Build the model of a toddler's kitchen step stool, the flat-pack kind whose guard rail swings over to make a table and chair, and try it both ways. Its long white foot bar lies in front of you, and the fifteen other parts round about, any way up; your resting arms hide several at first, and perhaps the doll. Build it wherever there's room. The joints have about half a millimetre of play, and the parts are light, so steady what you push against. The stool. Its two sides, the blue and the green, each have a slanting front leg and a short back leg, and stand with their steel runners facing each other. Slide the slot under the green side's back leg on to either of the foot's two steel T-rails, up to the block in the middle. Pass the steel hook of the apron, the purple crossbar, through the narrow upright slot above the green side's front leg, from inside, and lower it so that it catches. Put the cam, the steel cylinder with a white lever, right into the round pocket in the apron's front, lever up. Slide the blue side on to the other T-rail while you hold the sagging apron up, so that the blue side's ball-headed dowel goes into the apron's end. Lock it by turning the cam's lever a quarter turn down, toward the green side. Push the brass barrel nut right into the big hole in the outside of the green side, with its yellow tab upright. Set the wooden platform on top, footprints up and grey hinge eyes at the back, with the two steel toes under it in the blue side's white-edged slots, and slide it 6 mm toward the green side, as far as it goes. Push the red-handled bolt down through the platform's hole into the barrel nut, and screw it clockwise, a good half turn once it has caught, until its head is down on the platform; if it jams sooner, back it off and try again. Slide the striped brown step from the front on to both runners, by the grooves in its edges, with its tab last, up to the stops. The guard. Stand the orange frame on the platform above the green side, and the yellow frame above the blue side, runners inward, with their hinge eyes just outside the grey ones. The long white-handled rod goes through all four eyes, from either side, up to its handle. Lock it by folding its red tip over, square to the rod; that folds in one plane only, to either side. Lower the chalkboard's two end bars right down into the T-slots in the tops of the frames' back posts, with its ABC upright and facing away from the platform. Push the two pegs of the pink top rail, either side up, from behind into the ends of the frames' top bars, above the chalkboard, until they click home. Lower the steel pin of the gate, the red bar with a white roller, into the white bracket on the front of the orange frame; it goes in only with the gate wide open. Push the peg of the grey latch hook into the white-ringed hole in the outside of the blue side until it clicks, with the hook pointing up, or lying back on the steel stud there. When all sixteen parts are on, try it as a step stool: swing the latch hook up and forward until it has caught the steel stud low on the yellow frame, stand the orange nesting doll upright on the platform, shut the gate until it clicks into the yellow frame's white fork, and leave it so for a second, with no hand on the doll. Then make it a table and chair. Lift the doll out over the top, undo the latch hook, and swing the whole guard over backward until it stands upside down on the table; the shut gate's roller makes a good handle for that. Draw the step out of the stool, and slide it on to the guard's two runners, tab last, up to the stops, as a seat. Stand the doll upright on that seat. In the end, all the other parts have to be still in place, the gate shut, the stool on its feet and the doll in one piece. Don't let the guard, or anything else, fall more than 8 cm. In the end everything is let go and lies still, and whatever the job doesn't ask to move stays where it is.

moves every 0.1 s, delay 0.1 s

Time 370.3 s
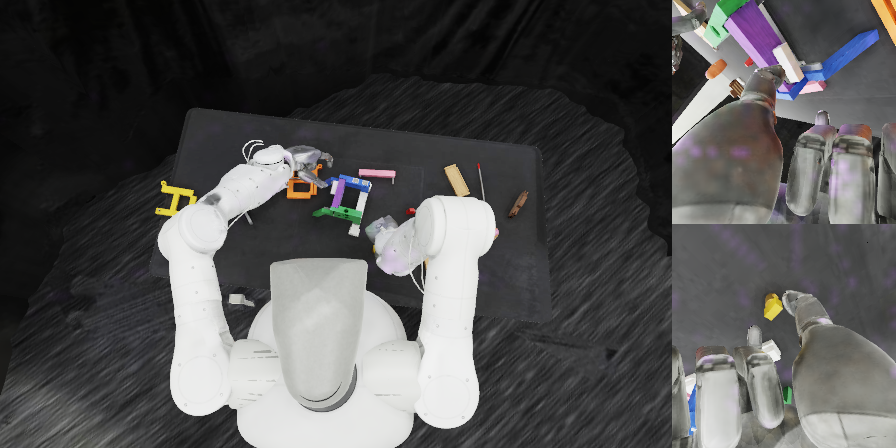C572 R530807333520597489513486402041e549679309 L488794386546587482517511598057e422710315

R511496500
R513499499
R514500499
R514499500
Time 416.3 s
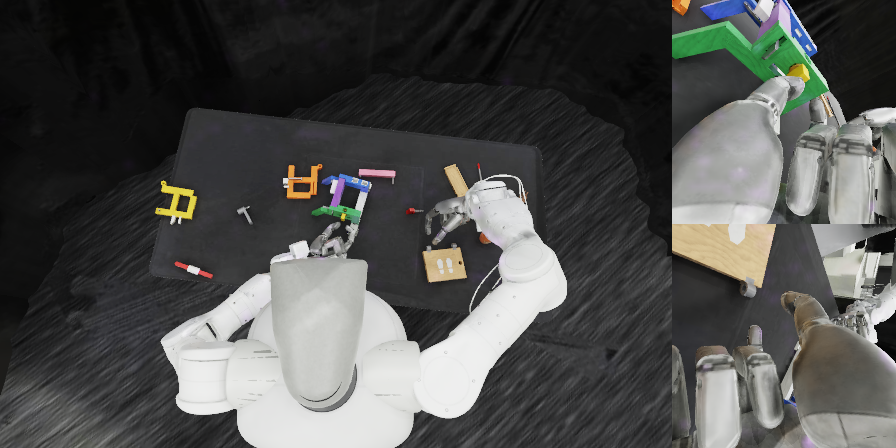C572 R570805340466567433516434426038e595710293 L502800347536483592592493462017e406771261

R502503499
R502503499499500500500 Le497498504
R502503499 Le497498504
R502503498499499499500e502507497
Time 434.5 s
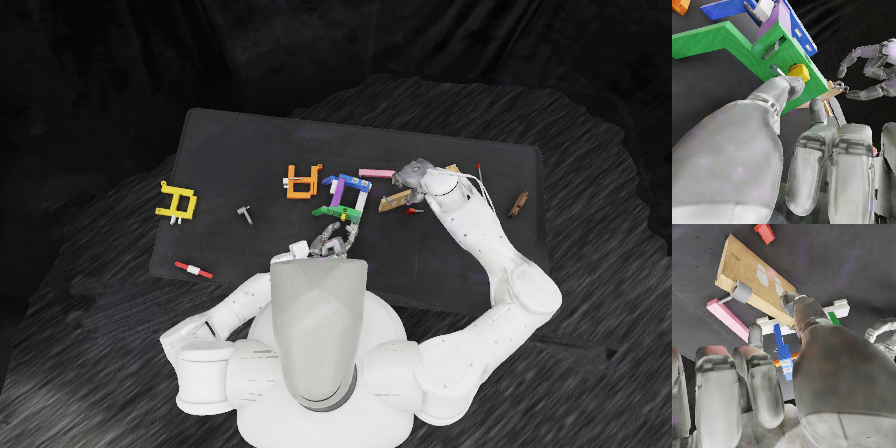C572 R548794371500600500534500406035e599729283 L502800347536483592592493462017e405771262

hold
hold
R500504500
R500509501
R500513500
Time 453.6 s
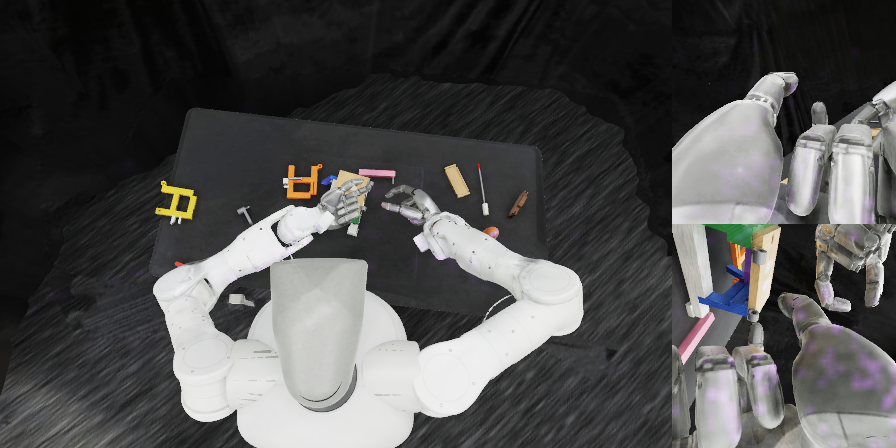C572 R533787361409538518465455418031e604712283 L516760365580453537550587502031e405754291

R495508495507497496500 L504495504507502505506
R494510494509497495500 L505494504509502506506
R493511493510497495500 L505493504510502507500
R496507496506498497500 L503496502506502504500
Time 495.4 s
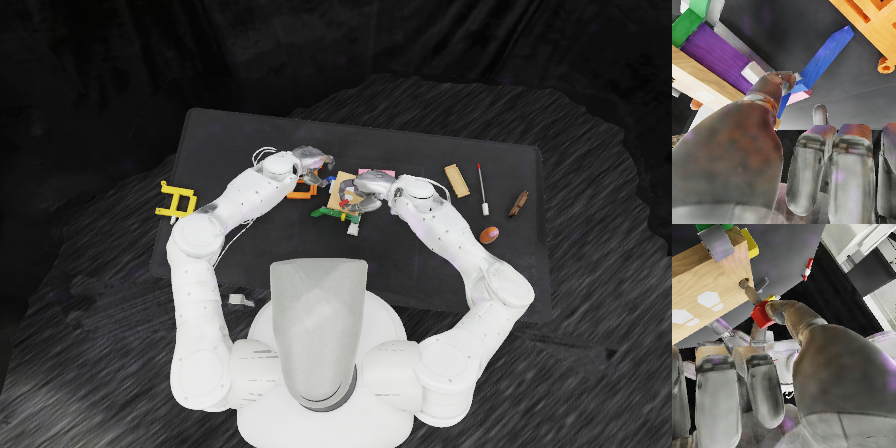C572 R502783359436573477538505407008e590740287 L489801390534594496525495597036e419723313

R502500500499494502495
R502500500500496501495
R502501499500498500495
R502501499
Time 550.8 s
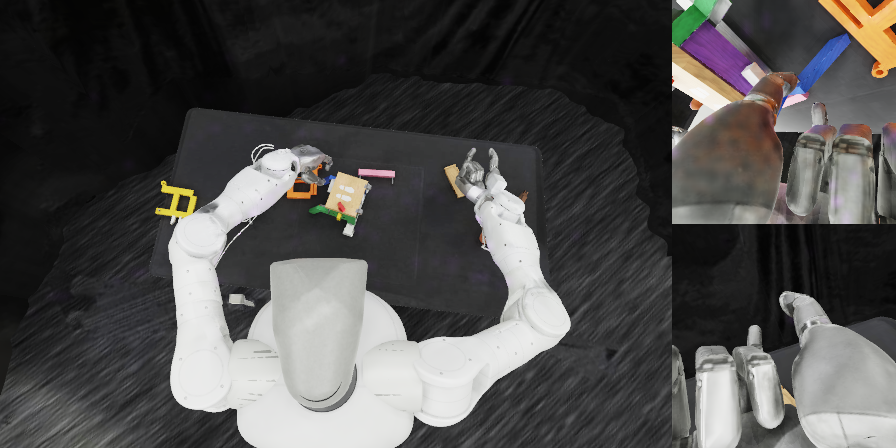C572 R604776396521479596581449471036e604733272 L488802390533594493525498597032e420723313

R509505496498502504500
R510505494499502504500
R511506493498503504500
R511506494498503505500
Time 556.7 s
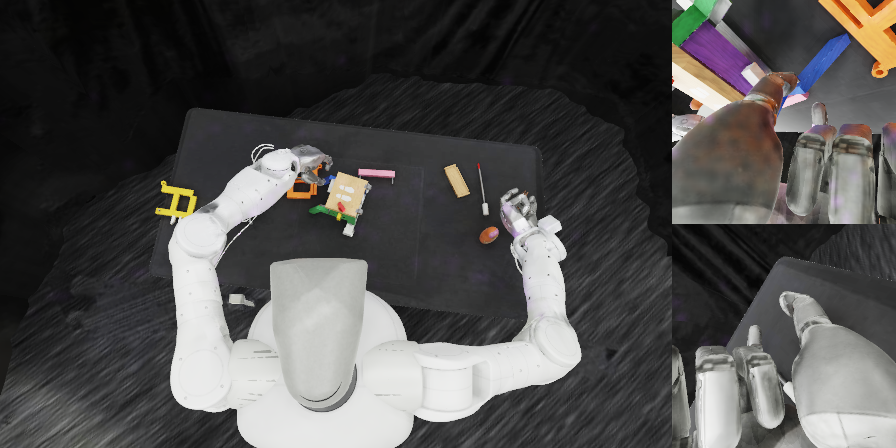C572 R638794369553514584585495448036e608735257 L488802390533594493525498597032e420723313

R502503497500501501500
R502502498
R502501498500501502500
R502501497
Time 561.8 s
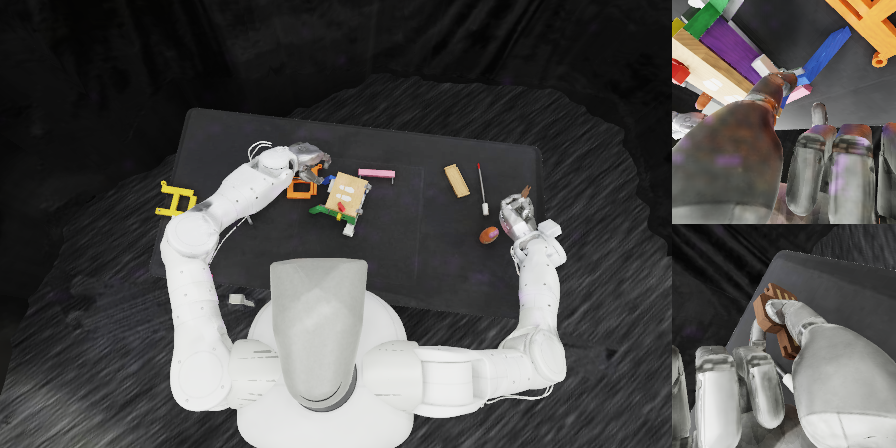C572 R637795367551515585586499449009e604743252 L486796389532595494528496596032e417719313

R490491498501498499494 L495487498502501501500
R490491498501498499494e501500492 L495487498502502501500
R490491498501497499494e500501492 L494487499
R490492498501497499494 L495487498502501501500
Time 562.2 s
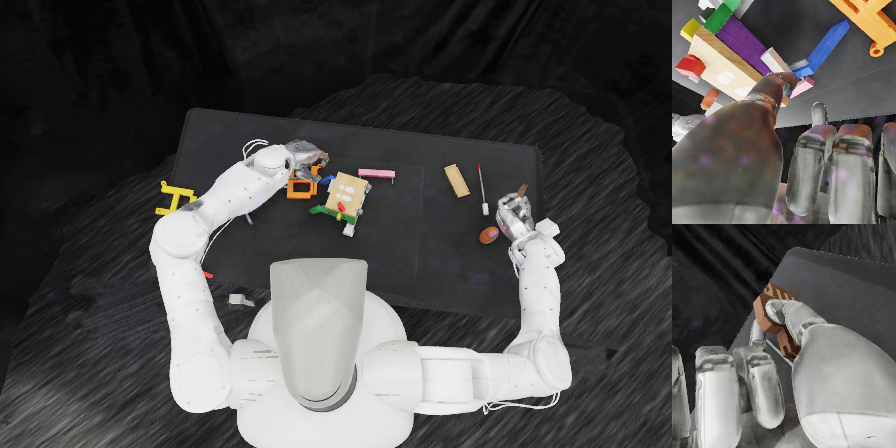C572 R632791366548513587588499452009e605742248 L484791389531595496530494595032e413715312

R494495499 L497493499
R494495499501498499494 L496493499501501501500
R491493498501497499494 L495489497502502501500
R489492498501497499494 L495487496503502501500
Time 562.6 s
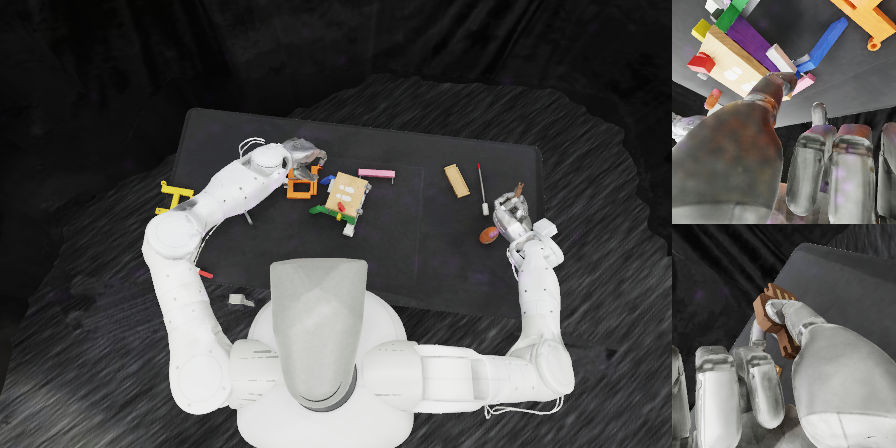C572 R629788366545512589589498455009e606741246 L483787388529596498531492595032e410712311

R489492498501497499494 L495488497502502501500
R489492498501497498494 L495487497502502501500
R489492498502497498494e500500493 L495487496502502501500
R489492498502497499494e499502493 L494488497502501501500
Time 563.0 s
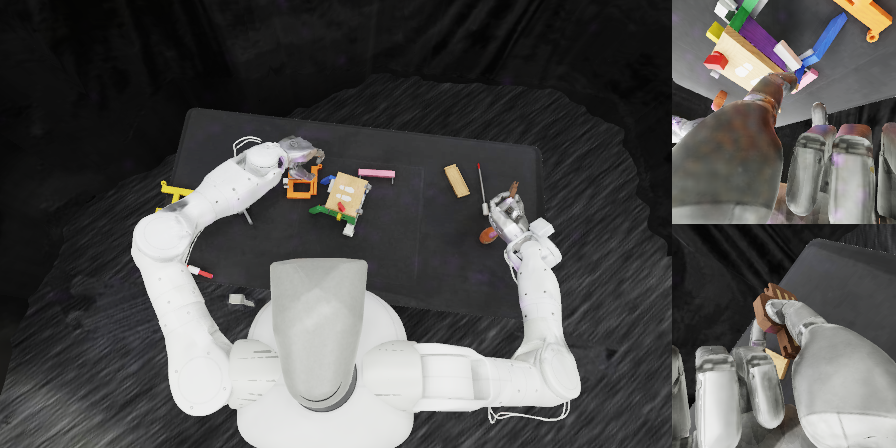C572 R624784365541509591591497459009e607739244 L481781386528596500535490593032e406708309

R489494497 L494489497502501501500
R489493497501497499494 L495489496503502501500
R489493498501496498494 L495488495503502501500
R489493498501497499494 L495488495503502500500
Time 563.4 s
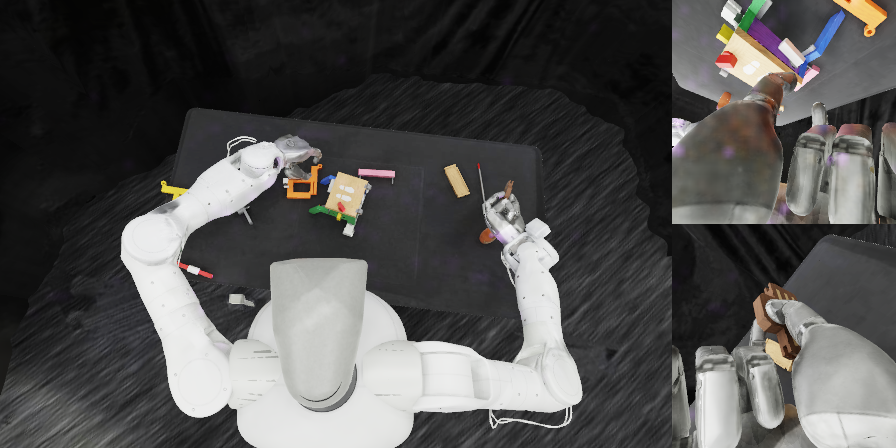C572 R619781364537507593593496463009e608738241 L479776384527596503537487592032e403705307

R489493498501497499494 L495488495503502500500
R488493498501497499494 L496488495503503501500
R488492498502497499494e498503494 L496488495503503501500
R489493498502497498494e498504494 L496488494503502500500
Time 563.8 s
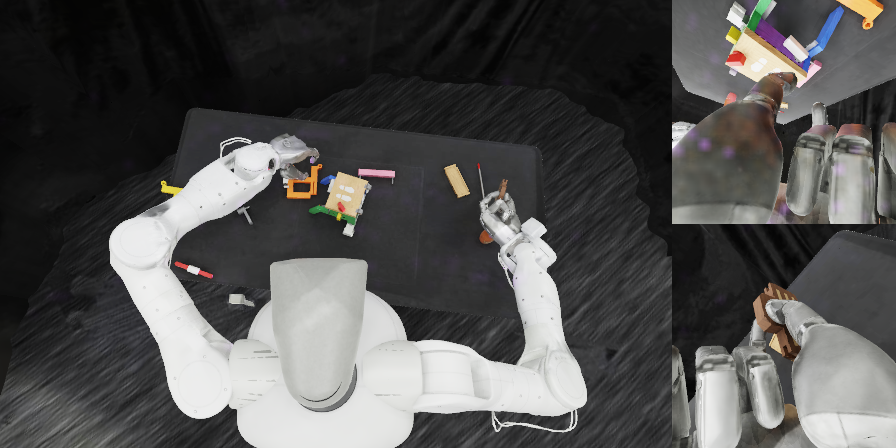C572 R614778364532505594595496468009e608736240 L477771382527596506541483590032e399702305

R489495497501497499494 L496489495503502500500
R489494498501497499494 L496489494503502501500
R488493498501497499494 L497490492503503500500
R488493498501497499494 L497490493503503500500
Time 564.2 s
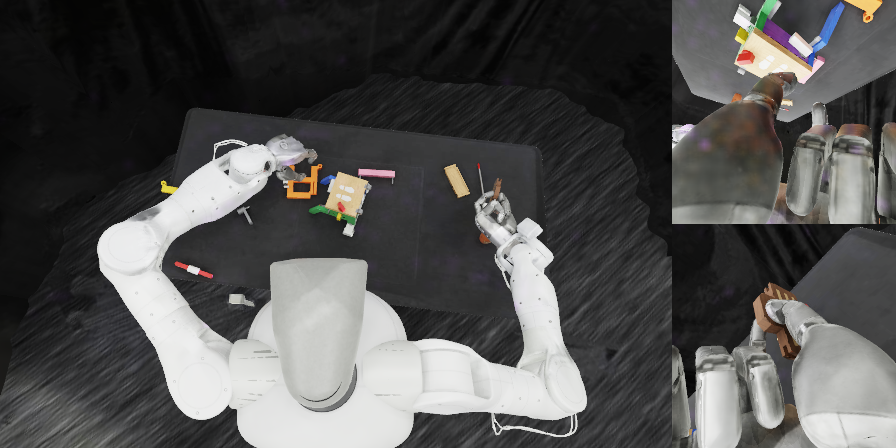C572 R609776363528503596596494472009e608737238 L476767379527596509544479587032e396700302

R488494498501496498494 L497490492504502500500
R488494498502496498494e498504496 L498490492504502500500
R488493497502497499494e497505495 L497490493503503500500
R488494497501497499494 L497489493503503500500
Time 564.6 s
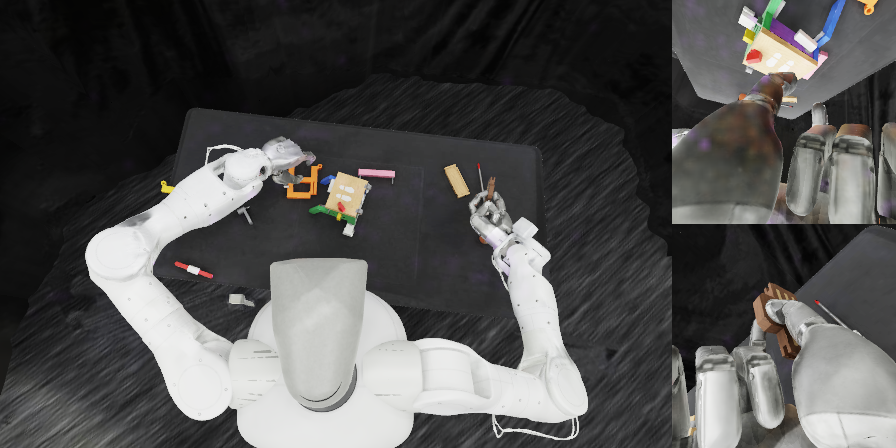C572 R604773362523500597597492477009e608736237 L475762376527595513547475585032e392698299

R489495498501497499494 L498490493503502500500
R488495498501497499494 L499492492504502499500
R487494498502497499494 L499493491504503499500
R488494498502497498494 L499494491504503499500
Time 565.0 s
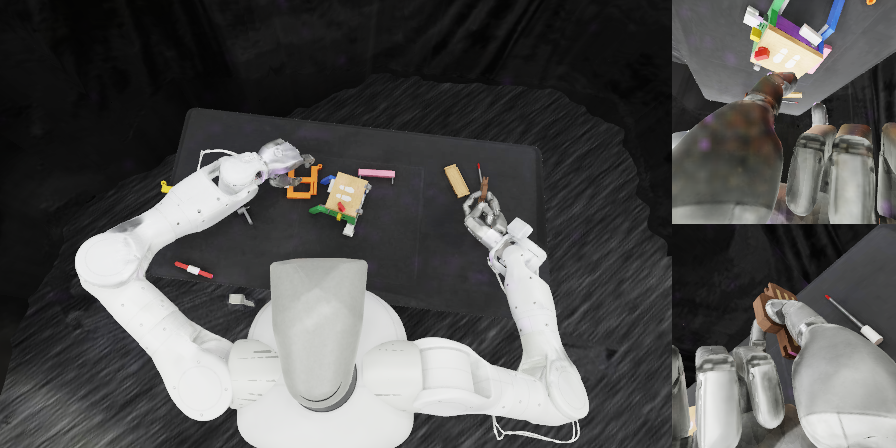C572 R598771361519499598598492481009e608736235 L474758372529594517550470581032e389697296

R488494497501496499494 L500494491504503499500
R488494497501496499494e497506496 L500494491503502500500
R487494498501497499494e496508496 L500493491503502500500
R487495498502497499494 L500493491504503499500
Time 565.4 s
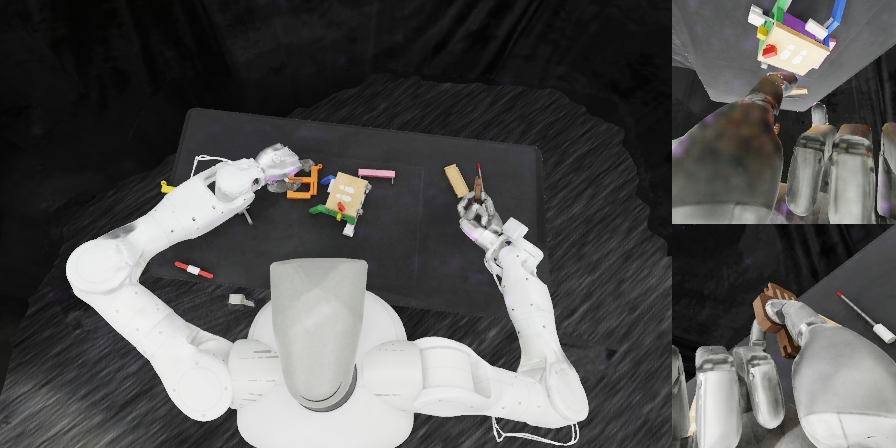C572 R593768360513496599599490487009e608736234 L474756368530593520553466577032e386697292

R488495498502497499494 L500494491504503499500
R488495498501497499494 L501496490503502499500
R488495498501496498494 L501497490504502499500
R487496497501496498494 L501497490504503499500
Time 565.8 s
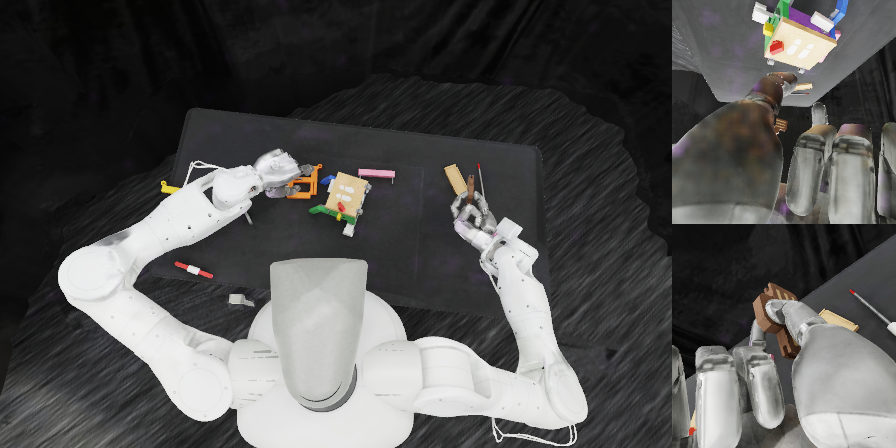C572 R588766359508494599599488491009e607737234 L474754364533591524555461573032e383697289

R487495497501497499494e497505498 L502497491503503498500
R488495498502497499494e496507498 L502498490503502498500
R487495498502496499494 L502498489504502499500
R486495498501496499494 L502497490504502499500
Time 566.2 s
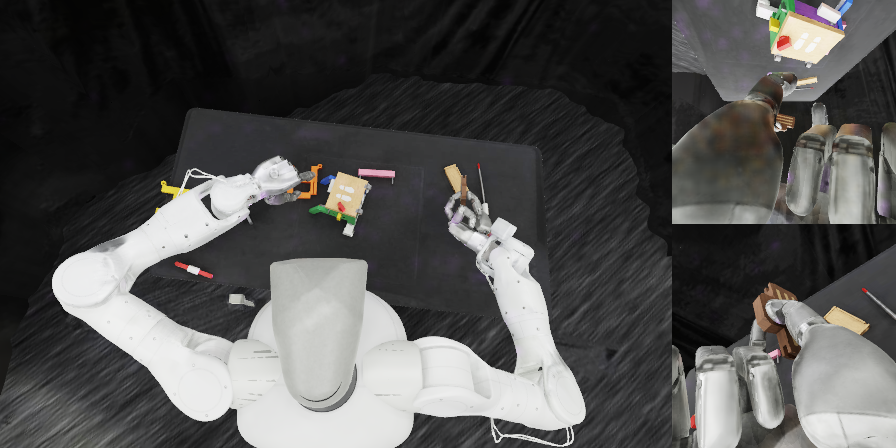C572 R582764358503492600599486496009e607737233 L475752360536589528557456569032e381698286

R488495498501497499494 L502497491503502499500
R488496497502497498494 L502499492503502499500
R487497497502496498494 L502501492503502499500
R486496498501496499494 L502502491503502499500
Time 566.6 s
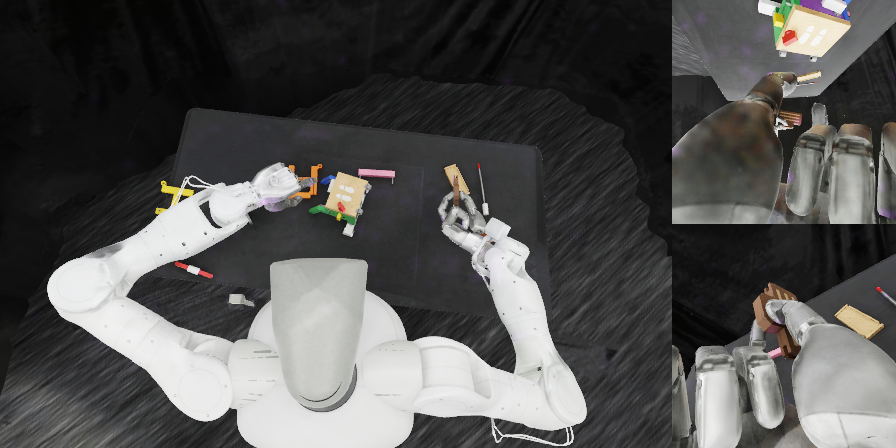C572 R577762358498490599599484501009e607737233 L476752356538587531559451565032e379699284

R487495498501496499494 L502502491503502498500
R487496498501497499494 L502502491503502498500
R486496497502497499494e498505500 L502502491503502499500
R487496497502496498494e498504500 L503502491503502499500
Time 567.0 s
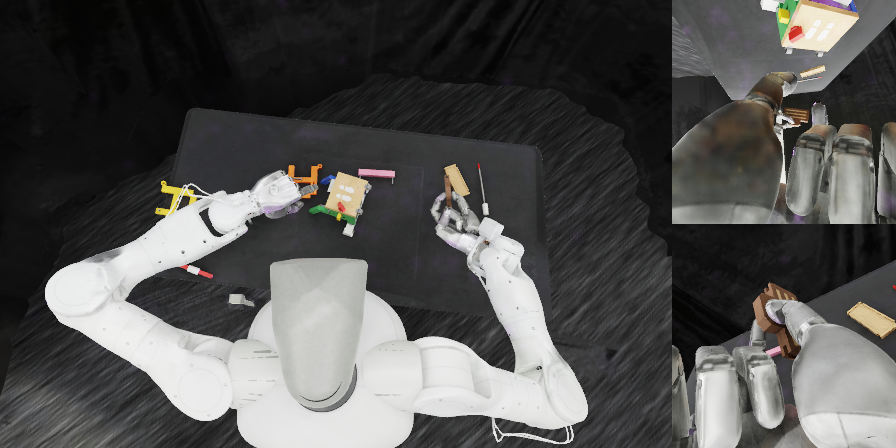C572 R571760357492489599598482506009e607737234 L477752352541585533560447561032e377700282

R488496498501496499494 L503502492503502499500
R487496498501497499494 L501502494
R486497498502496499494 L501502497501501499500
R487497498502496499494 L501502498
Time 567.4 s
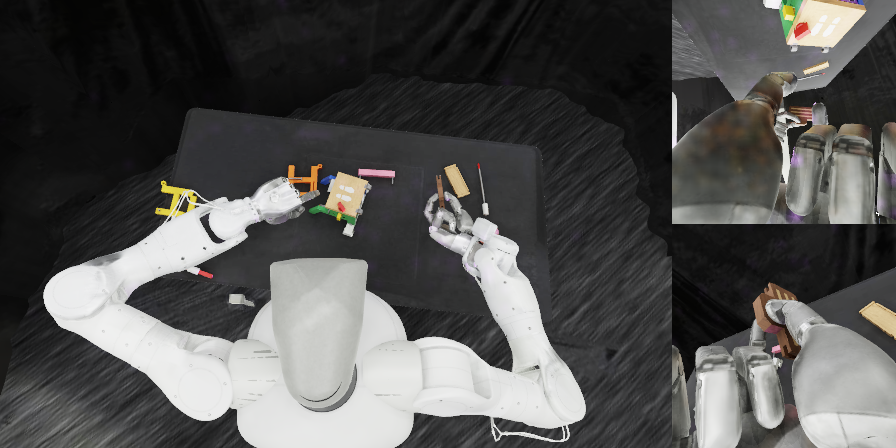C572 R565759356487487598597480511009e607738234 L478753349543583535560444557032e376701281

R487496498501497499494 L501502497501501499500
R486496498501497498494 L501502497
R486497497502496498494 L501502497
R487497497502496499494 L501502497501500500500
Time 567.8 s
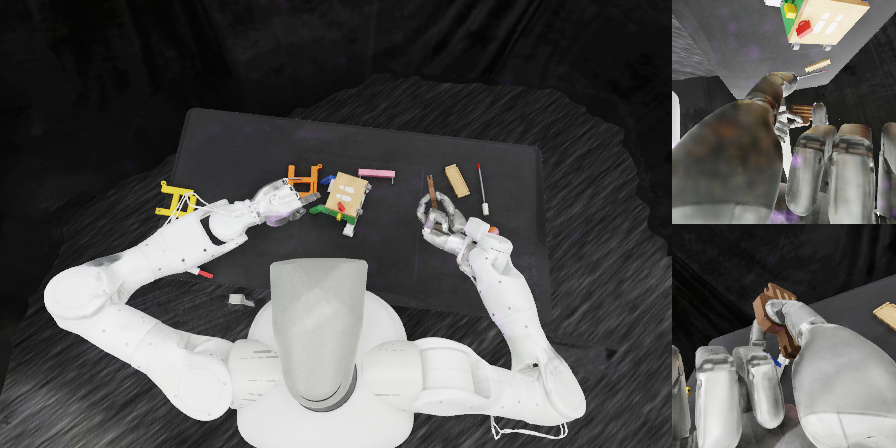C572 R560758355481486597596478515009e607738235 L478754348545582535560443556032e376701280

R488497498501496499494 L500502497
R487497498501496499494 L500501498
R486497497502496499494
R486498497502496498494
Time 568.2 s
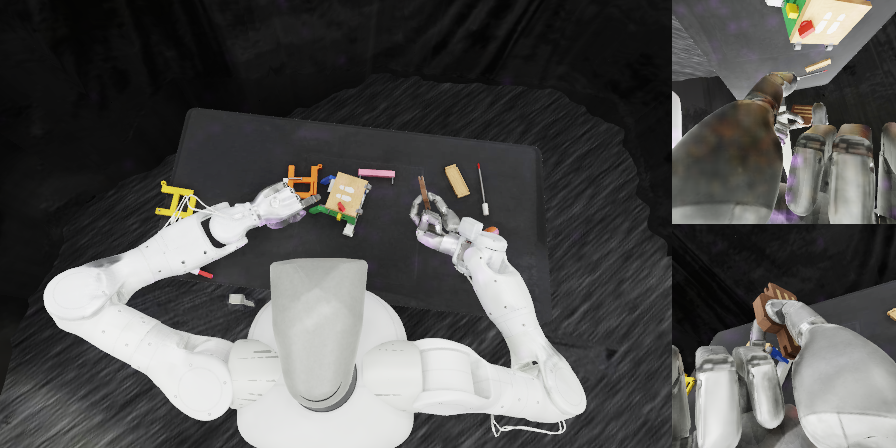C572 R554757354475484596595476520009e607737237 L478754347545582536560443556032e376702280

R486498498502497498494
R486498498501497499494
R486497498501496499494
R487497498502496499494
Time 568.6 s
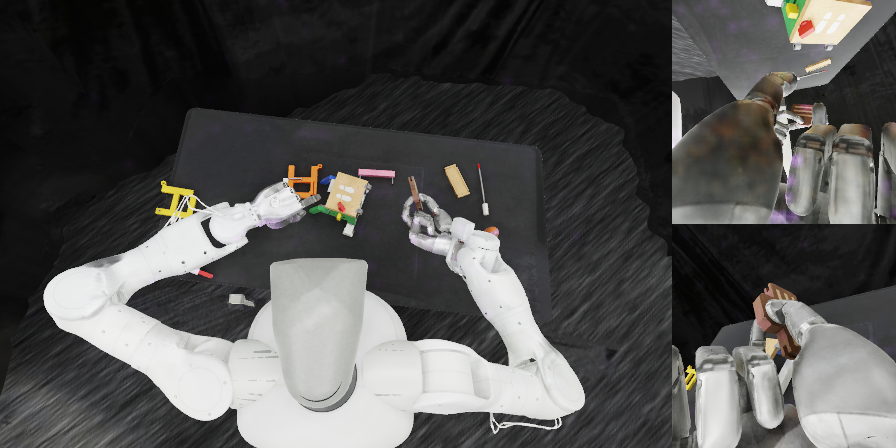C572 R548756353470483594593473525009e607738238 L478754347545582536560443556032e376702280

R487498497502496499494
R487498497501497499494
R486498498501497499494
R486499498502496499494e502497507
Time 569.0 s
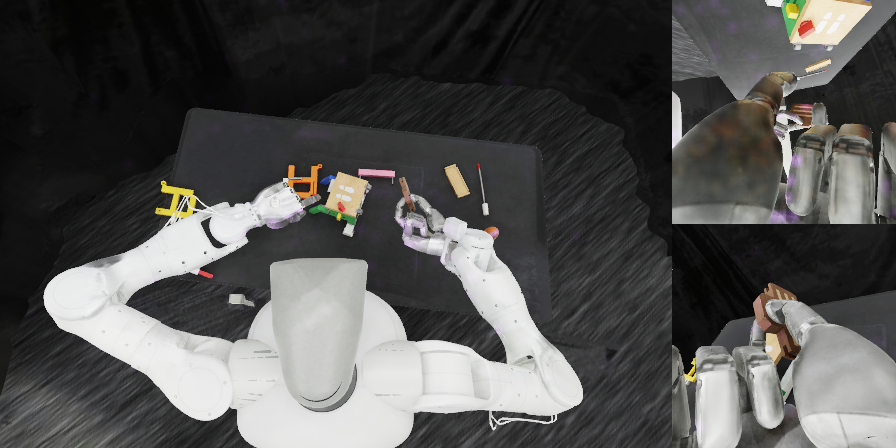C572 R543755352465482592591471529009e607739240 L478754347545582536560443556032e376702280

R486499497502496498494e502496508
R487499497502496498494
R486499498501496499494
R486498498501496499494
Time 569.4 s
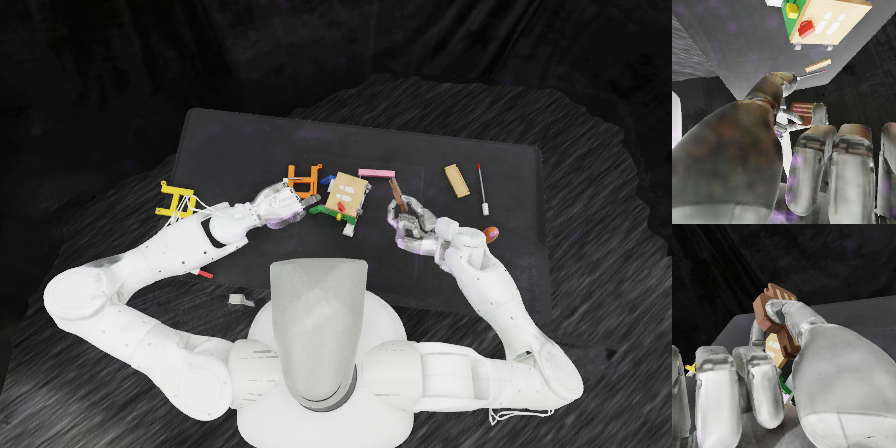C572 R537755351459480589589468534009e607739243 L478754347545582536560443556032e376702280

R487498498502497499494
R487499497502497499494
R486500497501496498494e501498508
R486500498501496498494e501497510
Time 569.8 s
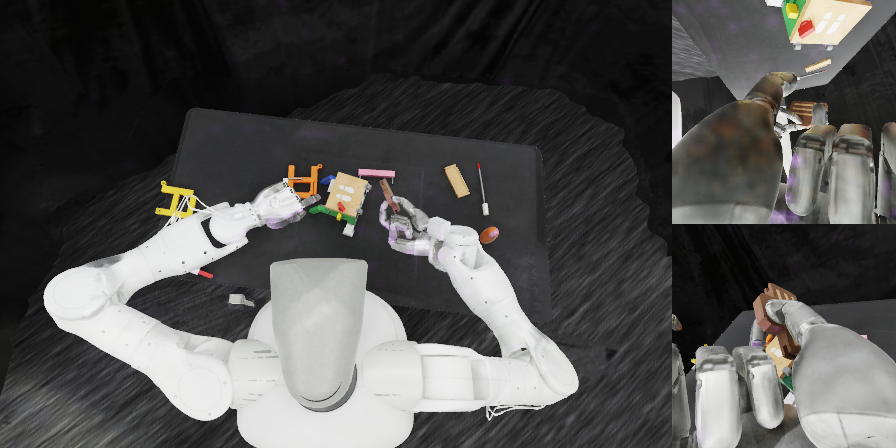C572 R531754350454480586586466538009e606740245 L478754347545582536560443556032e376702280

R487499498502496499494
R486500498502496499494
R486500498501496499494
R486500497501497499494
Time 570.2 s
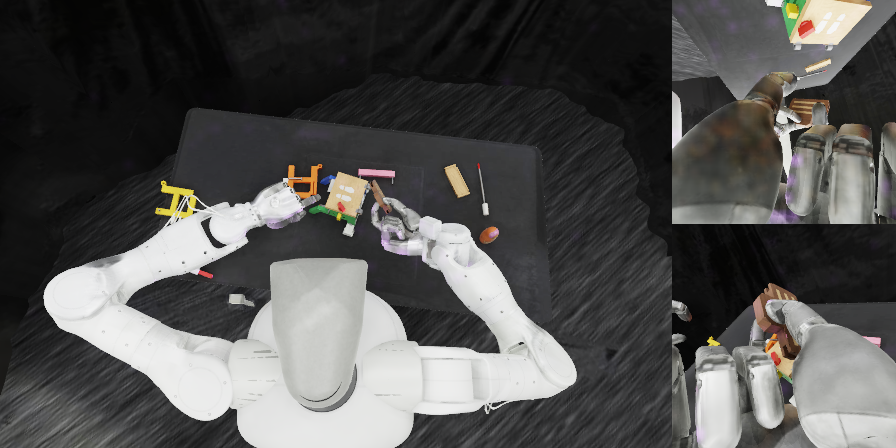C572 R524754349448479583583463543009e606741249 L478754347545582536560443556032e376702280

R487500497502497499494e500498508
R487500498502496499494e501497510
R487500498501496498494
R486501497501496498494
